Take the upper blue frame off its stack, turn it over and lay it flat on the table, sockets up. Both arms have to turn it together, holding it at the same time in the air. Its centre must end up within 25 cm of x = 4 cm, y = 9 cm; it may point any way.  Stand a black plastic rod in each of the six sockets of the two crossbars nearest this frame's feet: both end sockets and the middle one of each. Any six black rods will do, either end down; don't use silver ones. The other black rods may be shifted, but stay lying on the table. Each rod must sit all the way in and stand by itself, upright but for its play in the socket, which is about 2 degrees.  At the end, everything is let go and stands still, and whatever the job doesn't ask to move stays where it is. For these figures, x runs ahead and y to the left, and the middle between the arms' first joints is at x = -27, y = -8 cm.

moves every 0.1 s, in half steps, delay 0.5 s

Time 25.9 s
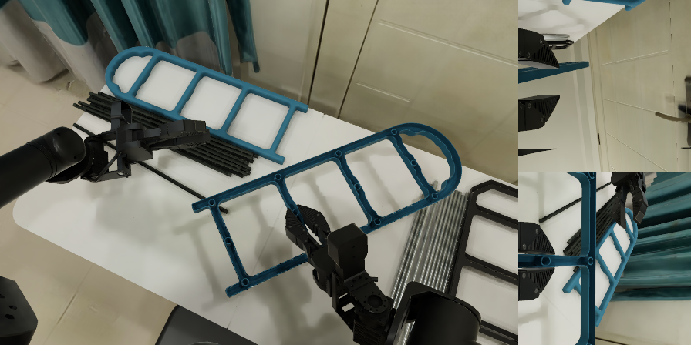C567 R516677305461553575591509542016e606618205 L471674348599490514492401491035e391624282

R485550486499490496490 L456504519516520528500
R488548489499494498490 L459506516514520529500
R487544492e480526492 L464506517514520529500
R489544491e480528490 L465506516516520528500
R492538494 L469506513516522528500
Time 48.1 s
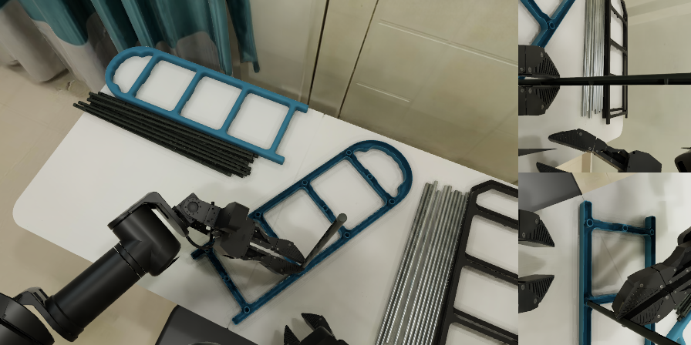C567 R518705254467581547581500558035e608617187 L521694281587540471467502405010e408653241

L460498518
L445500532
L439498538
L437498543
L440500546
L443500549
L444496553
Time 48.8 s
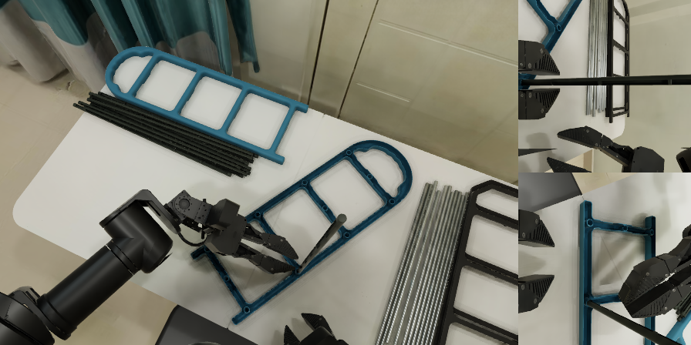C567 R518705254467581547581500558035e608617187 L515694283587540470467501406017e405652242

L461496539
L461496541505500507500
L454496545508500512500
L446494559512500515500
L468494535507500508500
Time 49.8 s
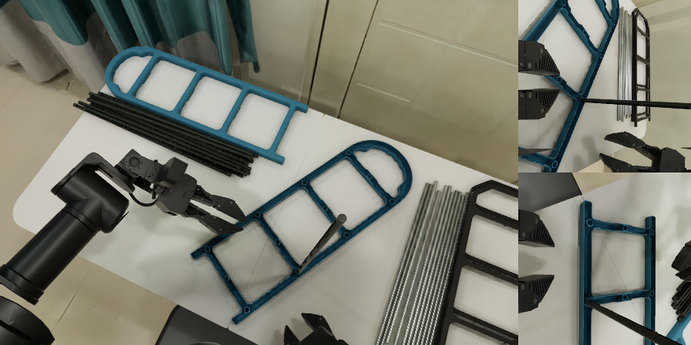C567 R518705254467581547581500558035e608617187 L489695303583549472467503406017e396645252

L453496552519504517500
L453494554519504517500
L451496555519504519500
L455494554519504517500
L454494552519504517500
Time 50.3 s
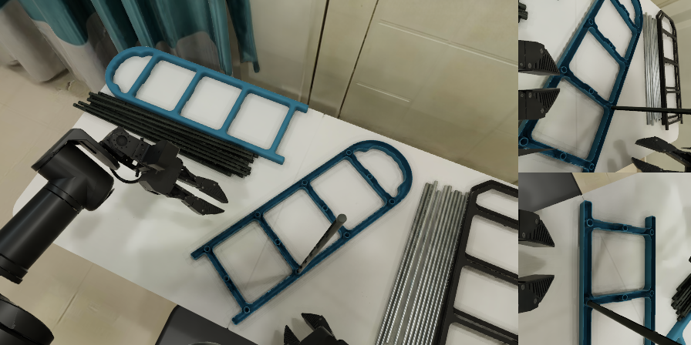C567 R518705254467581547581500558035e608617187 L479696313574563476464507407017e392641257

L451496555521502518500
L453496554521502518500e494488515
L455496554517500518500e496490514
L456494556517498518500
L451496559517496519500
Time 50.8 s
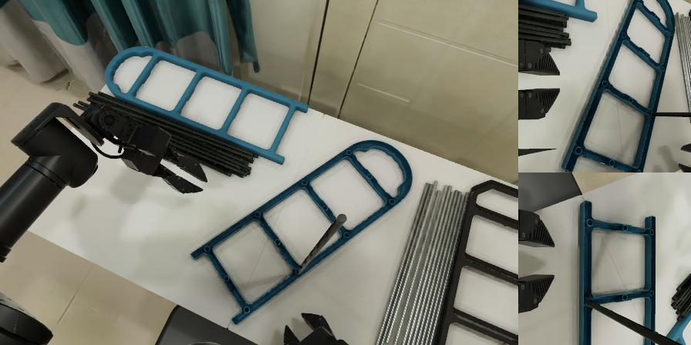C567 R518705254467581547581500558035e608617187 L465697327560579486458516411017e389635264

L452496557514494521500
L454498556512494521500
L455498554514494521500
L455498554512492521500
L453498554509492525500
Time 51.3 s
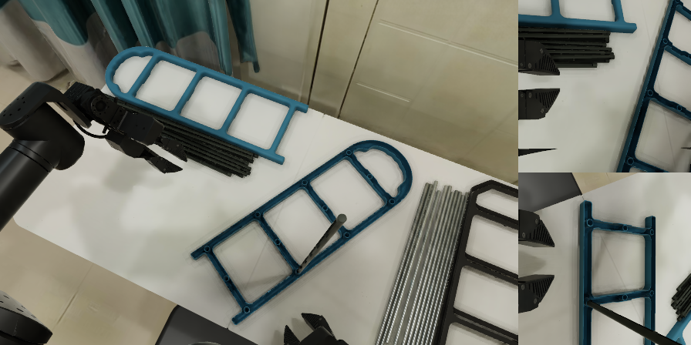C567 R518705254467581547581500558035e608617187 L453697339547588498455522414017e387631268

L457498553508492523500
L459500552507490521500
L455502554506490523500
L460500550505490521500
L464500548505490521500
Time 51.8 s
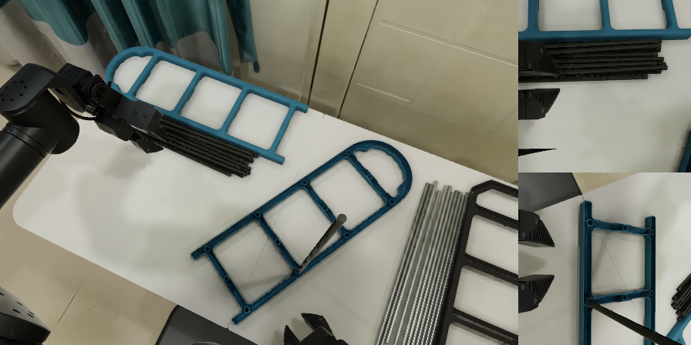C567 R518705254467581547581500558035e608617187 L438698355525596512456523413017e387627273

L460504550504492524500
L464504548503492522500
L465506550505492521500
L461510554506494523500
L463510551505494521500
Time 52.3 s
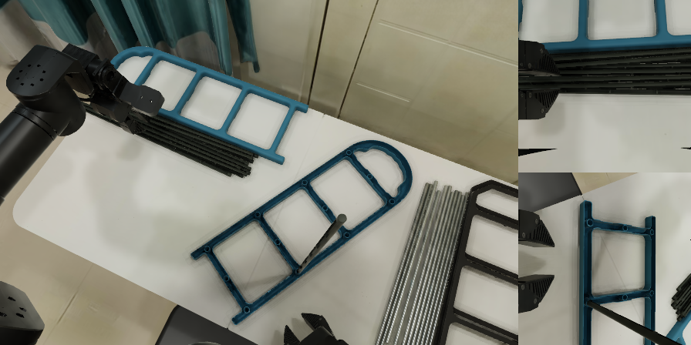C567 R518705254467581547581500558035e608617187 L426699368503598519460519410017e391626280

L468516547506496517500
L474520541506498513500
L479522531504498511500
L483516525503500509500
L490512520502500506500
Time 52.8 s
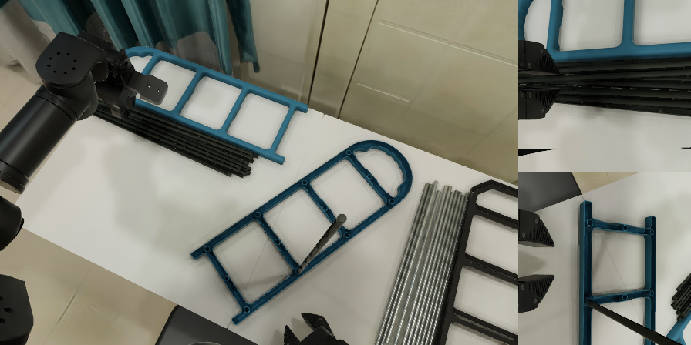C567 R518705254467581547581500558035e608617187 L413701380479595523462514408017e399625288

L494514515
L503516508
L505516502
L505514502
L506512504
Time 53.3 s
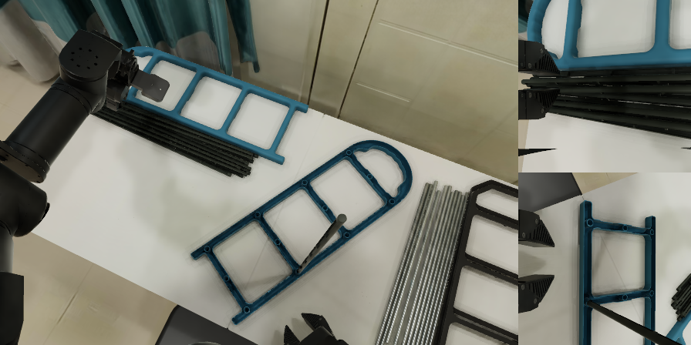C567 R518705254467581547581500558035e608617187 L406706389468591527462514408017e407625294

L504512505
L506510504
L505504502
L508500504
L508498504
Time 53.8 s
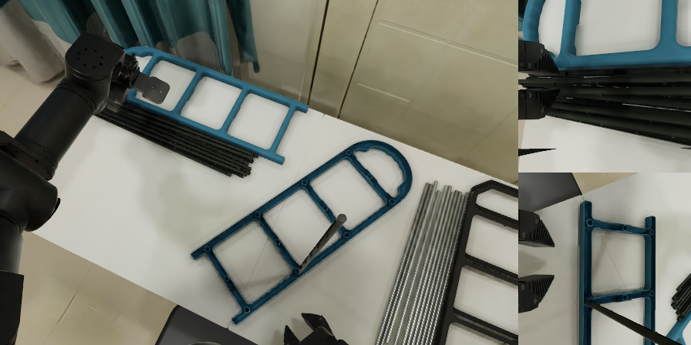C567 R518705254467581547581500558035e608617187 L405710390467590527463513408017e411625296

L508498504
L507500502
L507500502
L507500502
L507500502
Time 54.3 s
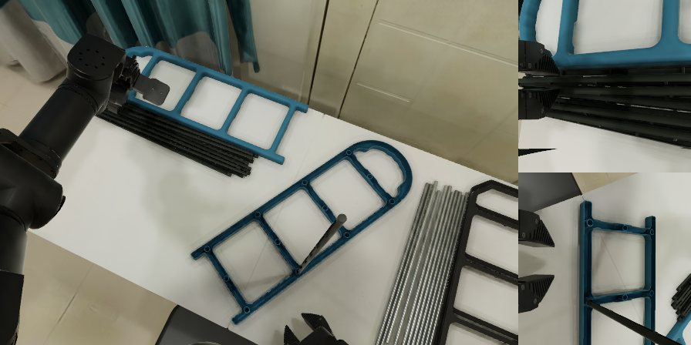C567 R518705254467581547581500558035e608617187 L404712390467590527463513408017e413624297

L507500502
L507500502
L507498502
L507498502
L504498501
L504498501
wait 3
L500502500
L501504502
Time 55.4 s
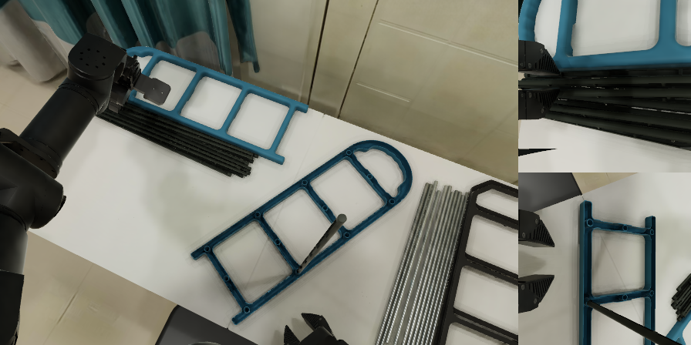C567 R518705254467581547581500558035e608617187 L405712391467591527462514408017e413624297

L503510501
L503512503
L501512502
L501508502
L500508500
L503510501
L503510501
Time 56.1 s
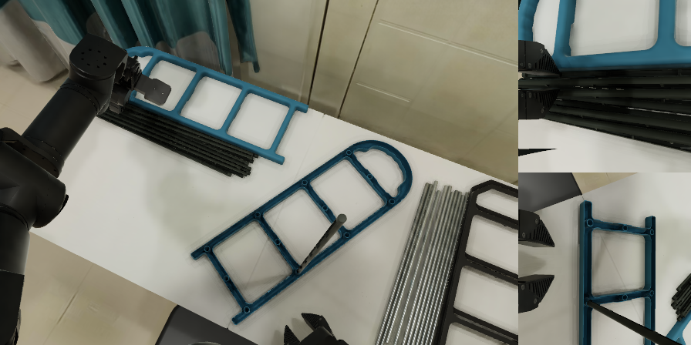C567 R518705254467581547581500558035e608617187 L405713391467591527463514408017e414624297

L503506501
hold
hold
hold
L502502499500502500483
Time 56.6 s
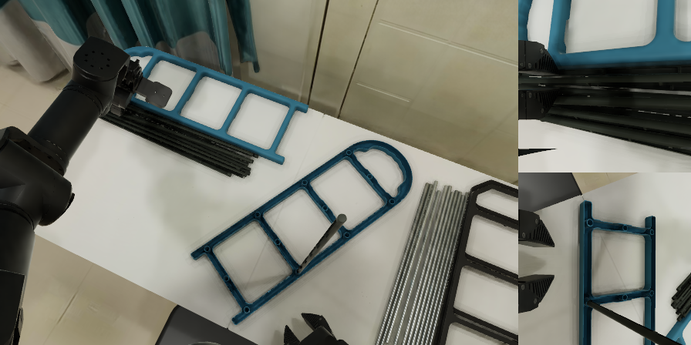C567 R518705254467581547581500558035e608617187 L405716391467591527463514408017e416624298

L502500499500500500483
L499500498500500500489
L499500498500500500492
L497500499500500500492
L497500499500500500492
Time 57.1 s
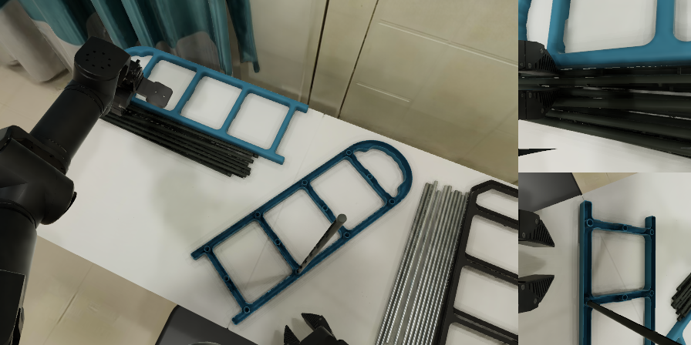C567 R518705254467581547581500558035e608617187 L405716391467591527463514408014e417624298

L497500499
L496500499
L495500498
L496500499
L496500499
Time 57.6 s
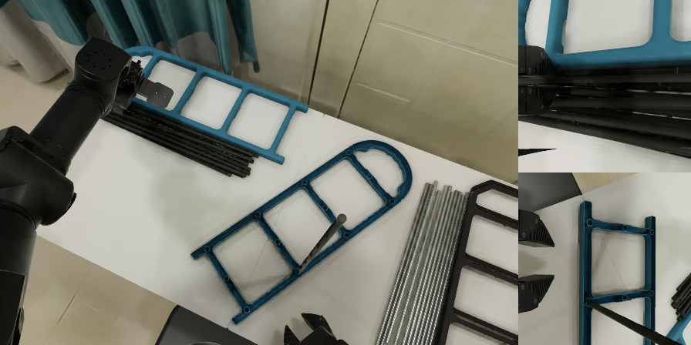C567 R518705254467581547581500558035e608617187 L406716391468591528462514409009e416624298

hold
hold
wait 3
L507472489499500496492
L514446480497500492492
L532432459495500485492
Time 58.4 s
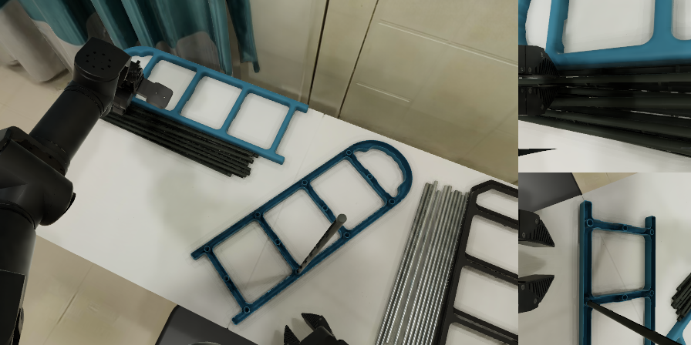C567 R518705254467581547581500558035e608617187 L406716391468591527462514409009e416624298

L556436436491500475492
L556450434494500477492
L544460444497498480492
L542468445495498480492
L527476463497498486492
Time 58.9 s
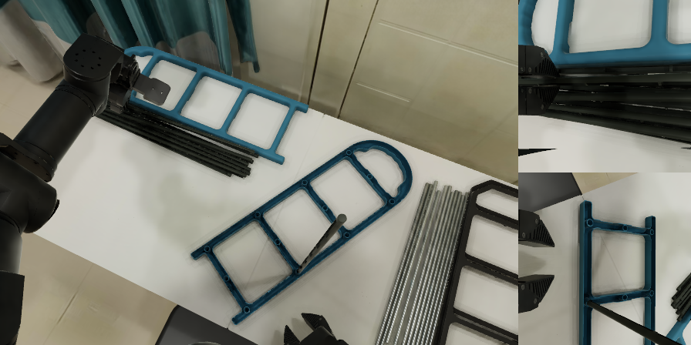C567 R518705254467581547581500558035e608617187 L408710387471593525463513408009e409625294

L527478463497498486492
L534474452496496482492
L538470445498496482492
L527478461498498488492
L528480459497498486492
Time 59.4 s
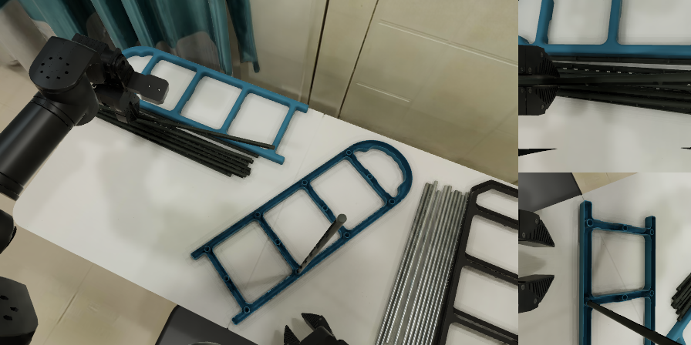C567 R518705254467581547581500558035e608617187 L420699373489598519468515406009e395627284

L534474450497496480492
L539472440497498478492
L527480457497498486492
L527482457497498486492e479496471
L535478448497498480492e476498462
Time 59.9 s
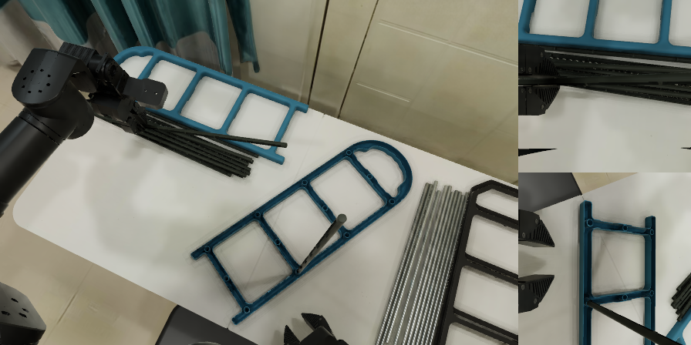C567 R518705254467581547581500558035e608617187 L428693362503599516473516405009e389628277

L534474440497498480492
L525482455499498485492
L527484455497500486492
L532480446495502480492
L537478436495502479492
